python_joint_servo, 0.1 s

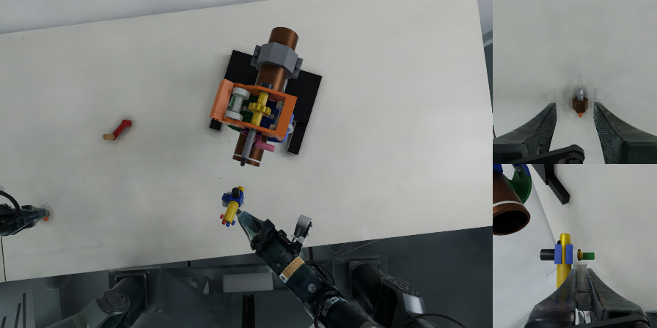R joints 75 90 -21 40 -38 99, 186 -2 133, 63 62 -47, -61 1 -80, 12. L joints 50 110 -60 0 44 42, 205 559 38, 1 2 -100, 19 -98 -1, 47. Camera 296 -17 696, 2 1 -100, -5 -100 -1
right.servo_j([1.301, 1.565, -0.371, 0.704, -0.671, 1.720])
right.gripper.move(0.012)
left.servo_j([0.877, 1.921, -1.039, -0.007, 0.775, 0.729])
left.gripper.move(0.047)

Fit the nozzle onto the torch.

right.gripper.move(0.000)
left.servo_j([0.875, 1.939, -1.016, -0.021, 0.749, 0.728])
